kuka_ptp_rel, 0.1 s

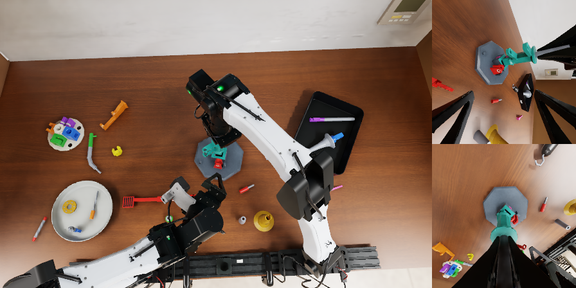R joints 37 125 122 -86 0 97, 338 4 165, 2 1 -100, -87 -50 -3, 14. L joints -65 62 20 2 -39 -96, 210 40 121, 81 -30 -51, 33 -50 80, 94. Camera 30 31 903, 37 -2 -93, -5 -100 0

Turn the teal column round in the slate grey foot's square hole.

R: PTP_REL {A1 -0.09, A2 1.09, A3 2.10, A4 -2.18, A5 -0.32, A6 -0.32}
R: GRIP(0.0)
